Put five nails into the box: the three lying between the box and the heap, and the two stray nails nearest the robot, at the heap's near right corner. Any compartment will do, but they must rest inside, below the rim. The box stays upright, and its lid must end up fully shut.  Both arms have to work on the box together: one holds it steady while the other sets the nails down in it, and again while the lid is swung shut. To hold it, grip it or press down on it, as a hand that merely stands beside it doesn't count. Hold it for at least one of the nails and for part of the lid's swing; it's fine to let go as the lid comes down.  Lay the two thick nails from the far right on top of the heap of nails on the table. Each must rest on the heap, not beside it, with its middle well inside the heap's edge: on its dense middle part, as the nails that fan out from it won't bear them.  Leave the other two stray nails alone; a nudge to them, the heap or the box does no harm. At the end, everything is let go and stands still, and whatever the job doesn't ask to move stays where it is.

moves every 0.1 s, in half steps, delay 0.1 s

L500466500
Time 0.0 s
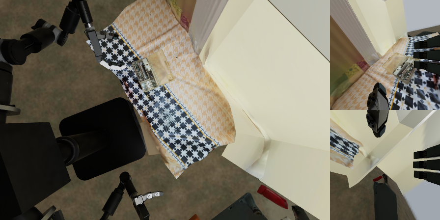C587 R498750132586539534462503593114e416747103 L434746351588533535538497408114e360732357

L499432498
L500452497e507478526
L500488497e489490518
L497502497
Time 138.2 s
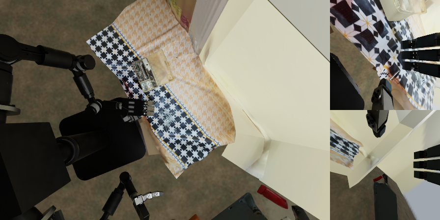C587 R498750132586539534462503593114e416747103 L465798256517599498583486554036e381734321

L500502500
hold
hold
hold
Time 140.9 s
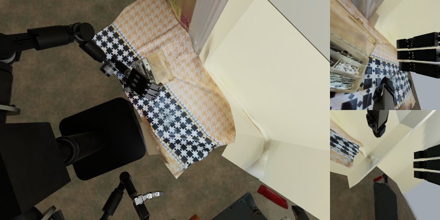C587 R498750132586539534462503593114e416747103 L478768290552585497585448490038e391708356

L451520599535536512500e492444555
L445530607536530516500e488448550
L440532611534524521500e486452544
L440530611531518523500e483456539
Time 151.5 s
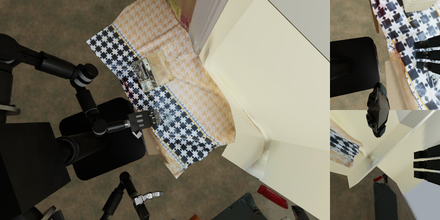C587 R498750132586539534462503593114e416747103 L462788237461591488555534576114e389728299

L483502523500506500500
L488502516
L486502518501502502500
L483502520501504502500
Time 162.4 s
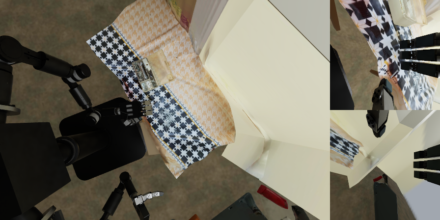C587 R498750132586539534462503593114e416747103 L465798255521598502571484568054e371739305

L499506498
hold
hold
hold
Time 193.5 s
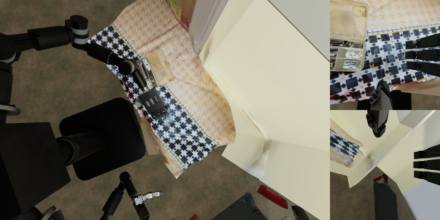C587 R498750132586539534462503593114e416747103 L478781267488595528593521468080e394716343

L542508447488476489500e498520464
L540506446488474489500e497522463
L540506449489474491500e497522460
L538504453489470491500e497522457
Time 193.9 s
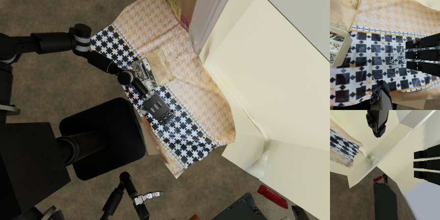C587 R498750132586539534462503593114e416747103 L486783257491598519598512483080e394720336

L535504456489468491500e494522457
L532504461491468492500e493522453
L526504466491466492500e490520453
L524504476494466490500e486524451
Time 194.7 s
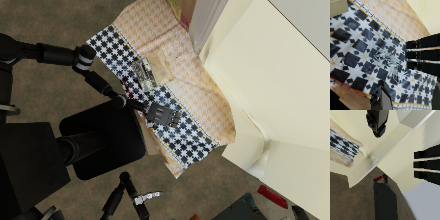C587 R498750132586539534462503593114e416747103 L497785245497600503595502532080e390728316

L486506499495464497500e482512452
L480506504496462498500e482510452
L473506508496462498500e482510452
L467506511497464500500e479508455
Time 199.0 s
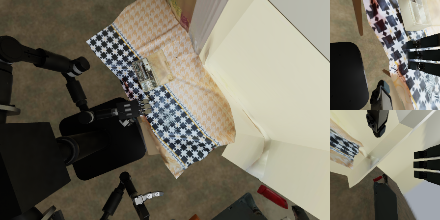C587 R498750132586539534462503593114e416747103 L455795255494600498568506573080e370739316

L486502512501534502500
L489502512501534502500
L491502514500534500500
L492502515502534499500
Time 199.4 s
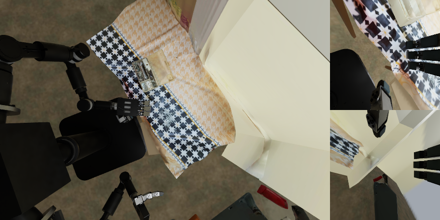C587 R498750132586539534462503593114e416747103 L452795257493600499585506553080e372735333

L493502514502532499500
L494502502500518500500
L493502495
L493500492
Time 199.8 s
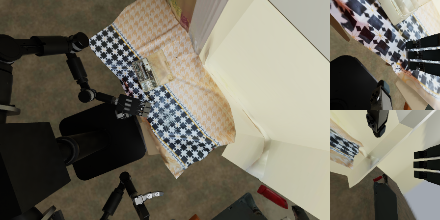C587 R498750132586539534462503593114e416747103 L451795258494600501593505537080e374730343

L495500494
L502494499
L505488503
L505478503
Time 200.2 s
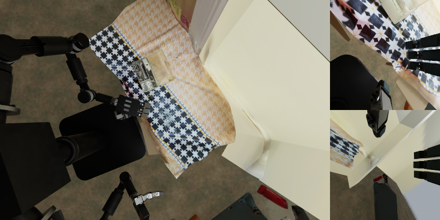C587 R498750132586539534462503593114e416747103 L450795257494600501593506537080e375730343

L508468503
L517468498500500500491
L526468493500500500491
L516480494
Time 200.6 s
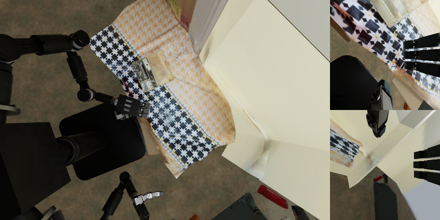C587 R498750132586539534462503593114e416747103 L453788257493600502593506536071e377728345

L503496497
hold
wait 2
L510506499499490493500
L517514498499480487500
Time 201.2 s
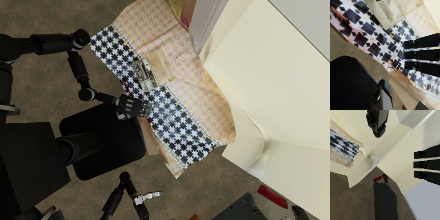C587 R498750132586539534462503593114e416747103 L455787257495600501592504538071e378728343

L511514498501486492500
L513510497498486491493
L516512497498482489493
L513512497501484489500
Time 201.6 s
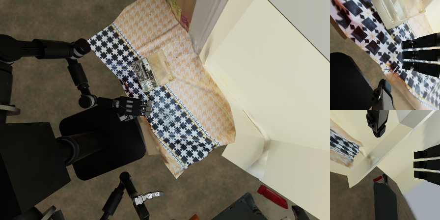C587 R498750132586539534462503593114e416747103 L459790257504600500586497551063e374734333

L511512498499486490500
L511510498499486490500
L511510498501488492500
L510508496499490493500
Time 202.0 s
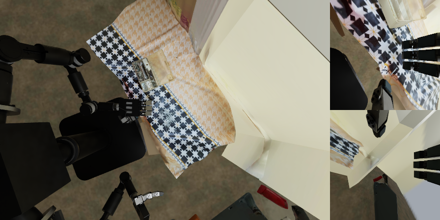C587 R498750132586539534462503593114e416747103 L461793256510600500581492558063e372737325

L506504498500494497500
L506504498500494497493
L507506499500492494493
L507506499500492494500
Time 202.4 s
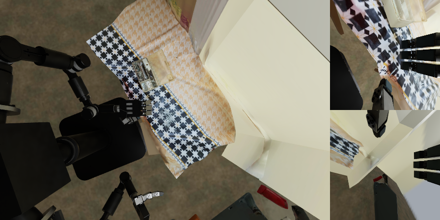C587 R498750132586539534462503593114e416747103 L462794256513599501577489563055e371739318

L506504498499492496500
L506504498499492496500
L506504498499494496500
L504504499500494497500
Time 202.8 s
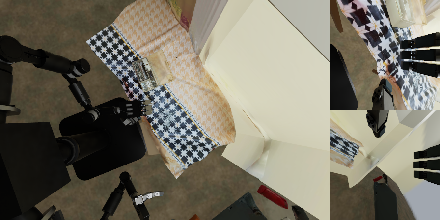C587 R498750132586539534462503593114e416747103 L464795255517599501573487567055e371739312

L503502500
L502502499
L500504500
L501504502
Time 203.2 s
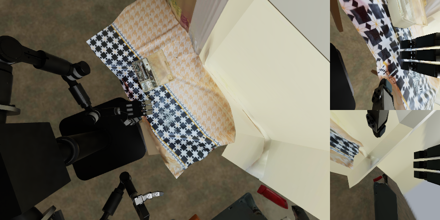C587 R498750132586539534462503593114e416747103 L464796255518598502571486569055e371739308

L501506502
L500506500
L500504500
L500504500
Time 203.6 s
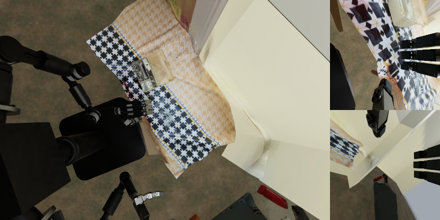C587 R498750132586539534462503593114e416747103 L465797256518598502571486569055e371739308

L500504500
L500504500
L500506500
L500506500
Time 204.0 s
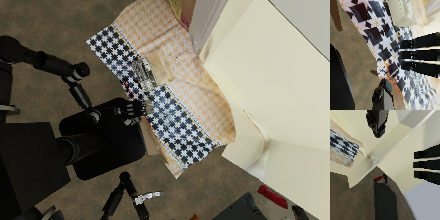C587 R498750132586539534462503593114e416747103 L465797256518598502571485569055e371739307

L500504500
hold
hold
hold
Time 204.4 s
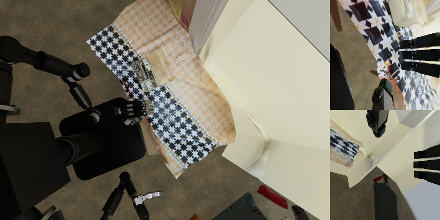C587 R498750132586539534462503593114e416747103 L465798256519598502571485569055e371739307

hold
L502492506499500498500
L508484509
L505492506
L501502502
L498504501
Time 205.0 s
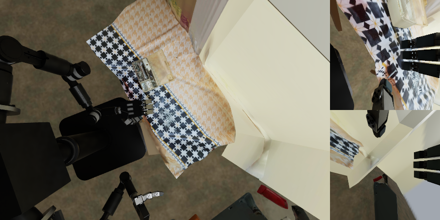C587 R498750132586539534462503593114e416747103 L465796256519598501571486569055e371739308

L498504501
L499504498
L499506498
L500504500
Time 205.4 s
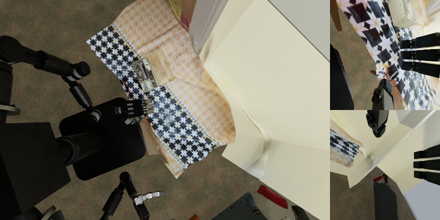C587 R498750132586539534462503593114e416747103 L465798256519598501571486569055e371739308

L498504501
L498506501
hold
hold
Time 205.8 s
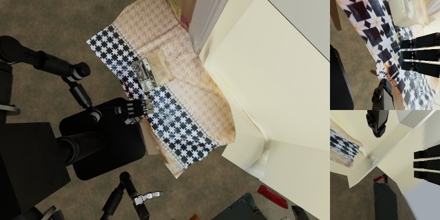C587 R498750132586539534462503593114e416747103 L466798256519598501571486569055e371739307

hold
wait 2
L499500498500498500477
L500500500500498500477
hold
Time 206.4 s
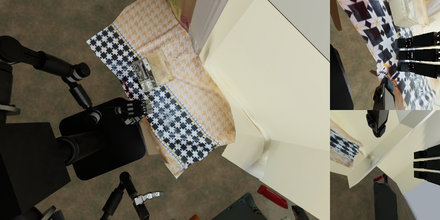C587 R498750132586539534462503593114e416747103 L465798256519598501570486570031e371739306

hold
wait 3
L500496500
L500490500
L515472514
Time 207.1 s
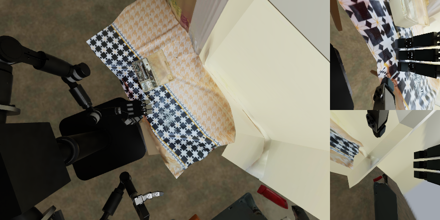C587 R498750132586539534462503593114e416747103 L465798256519598501570486570031e371739307

L529456527
L520472520
L507490505
L501496502
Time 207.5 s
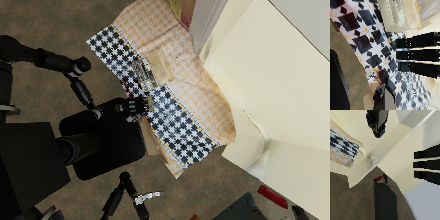C587 R498750132586539534462503593114e416747103 L469791260519598501570486570031e373738313

hold
hold
hold
L505496503500502497500e503498503
L518484508502506490500e509496513
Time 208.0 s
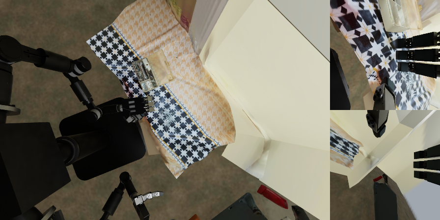C587 R498750132586539534462503593114e416747103 L469791260519598501570486570031e373738314

L531466518505512482500e518490527
L542450524507520475500e527484543
L546440528510526469500e533476556
L545434533515532468500e538468565
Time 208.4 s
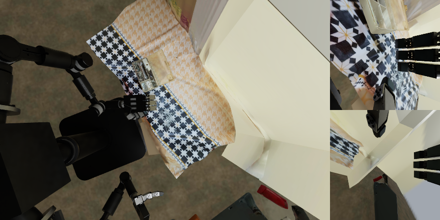C587 R498750132586539534462503593114e416747103 L476783263533594500575473560031e377735321

L539434535518538469500e539460575
L529440539520544472500e537452579
L514450543526548478500e534444584
L499466557531548484500e528436587
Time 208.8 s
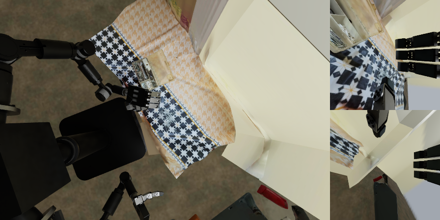C587 R498750132586539534462503593114e416747103 L483768271554584497581448526031e386724339

L484486570533548492500e521430585
L472504583535546501500e513428582
L460518599536542508500e506426577
L451528617537536515500e498426574
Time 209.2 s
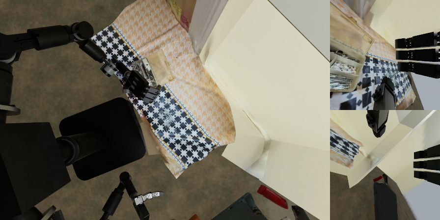C587 R498750132586539534462503593114e416747103 L477768285554584498583446487031e389711355

L445532628540528521500e489428569
L441534632537522524500e482432561
L439530631532516525500e480442550
L441524618528510523500e479450543
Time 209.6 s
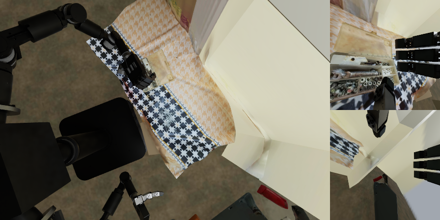C587 R498750132586539534462503593114e416747103 L463777315537592513585472456031e386696369

L451518602523504520500e481458533
L463512576516502515500e486470523
L476506542509502511500e492484512
L492502515e495494504
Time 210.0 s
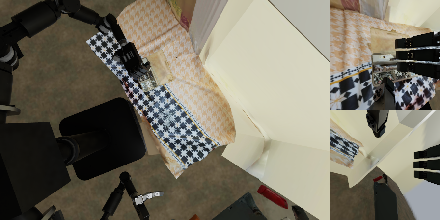C587 R498750132586539534462503593114e416747103 L454780332526593524587489452031e383689375

hold
hold
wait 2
R500484500
R500470500
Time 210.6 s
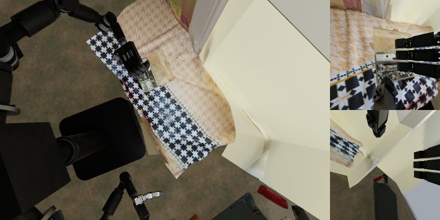C587 R498749132586539534462503593114e416747103 L454780332526593525587489451031e383689375

R501480502
R500496500
hold
hold
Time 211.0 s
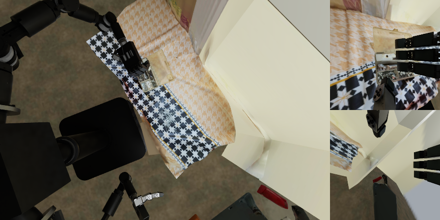C587 R498746133586538534462503593114e417746100 L454780332526593525587489451031e383689375

R502498496e500500494
R508498485496498498500e501496480
R517496471489494496500e501492462
R527490458483490496500e504486441
R534484448479488494500e506480425
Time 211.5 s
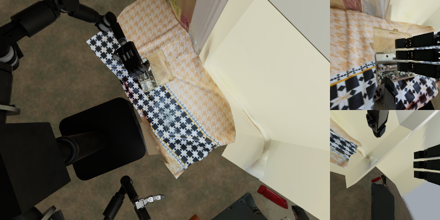C587 R502745127585539535459510590114e417744093 L454780332526593525587489451031e383689375

R542476442473484494500e510472414
R546468441468480494500e513460400
R549458444464474492500e520446392
R554450452459470493500e527432388
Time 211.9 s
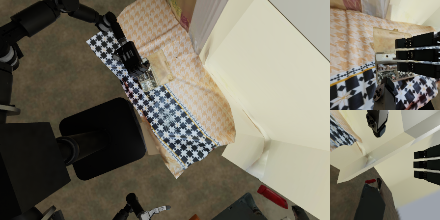C587 R510739116583542538449529581114e420738076 L454780332526593525587489451031e383689375

R556444467454468496500e534416387
R555438486449462497500e542402394
R550438512445458498500e553388403
R544446535443456499500e566378418
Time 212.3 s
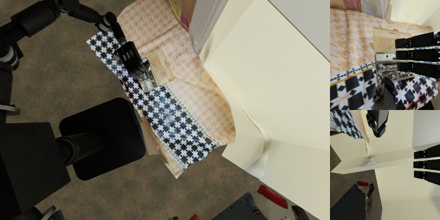C587 R523725111572556542430557544114e430716051 L454780332526593525587489451031e383689375

R537456560440452502500e578370437
R527468583437450504500e588366457
R515486602437450504500e598366481
R500506618437450504500e607374507
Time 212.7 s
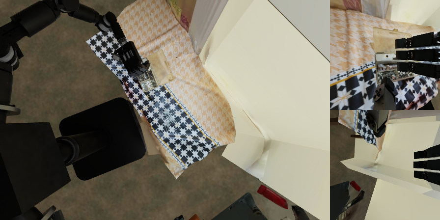C587 R529718128555575536423562488114e447689042 L454780332526593525587489451031e383689375

R485522628437450504500e611382530
R469534631440450502500e599406552
R450554631445454501500e604418573
R432566632449454502500e603432590
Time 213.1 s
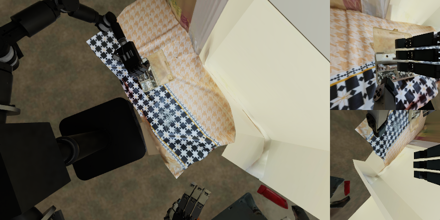C587 R525723153544588519433546442114e468668048 L454780332526593525587489451031e383689375

R422568627455456500500e595450602
R410568619460458497500e584468607
R401564608466460498500e571484608
R399560600475464498500e560496607
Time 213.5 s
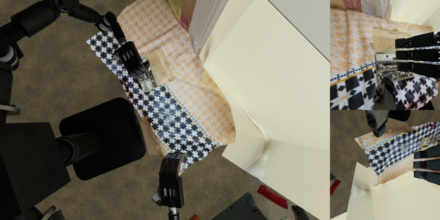C587 R504739183540592502460520411114e488658072 L454780332526593525587489451031e383689375

R399554589480470499500e547506602
R403544575483474499500e534512590
R411534562489476499500e525516577
R428526548493482498500e517516562
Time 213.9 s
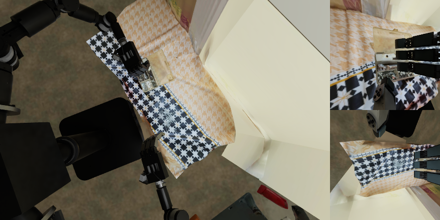C587 R486748198541591499477509403114e496659089 L454780332526593525587489451031e383689375

R446520532494488500500e510512545
R468510518498494501500e505508527
R490504506e502504509
hold
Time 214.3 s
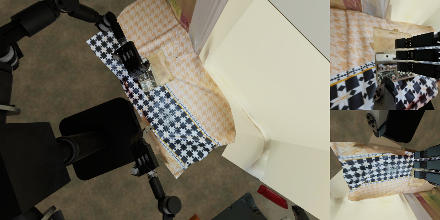C587 R476751204541591500485507401114e499661098 L454780332526593525587489451031e383689375

hold
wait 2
R501502504499500498500e501498507
R505510514497500497500e503504519
R508520530495502494500e505514530
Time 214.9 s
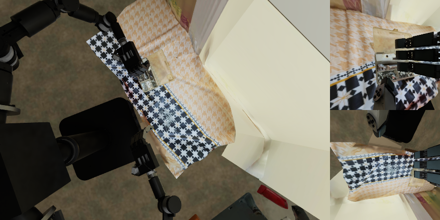C587 R476752205541591499485506401114e499662100 L454780332526593525587489451031e383689375

R511530546494504490500e506522546
R513534563495506488500e505530560
R509536580494510490500e501538571
R504534595496512490500e496548581
